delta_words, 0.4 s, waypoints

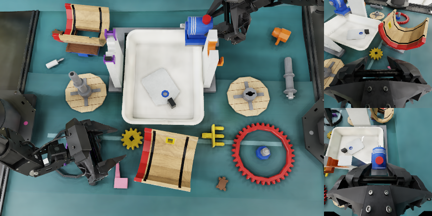R 121 685 455, -71 71 1, 1 -1 100, 46. L -126 740 137, 81 49 32, 37 -2 -93, 68. Camera 785, -1 95 30, 100 1 0

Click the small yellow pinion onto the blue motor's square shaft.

R left 2 up 3 near 4 tipaway 0 close 12 L left 5 down 7 away 6 tipaway 1 tipleft 1 open 1
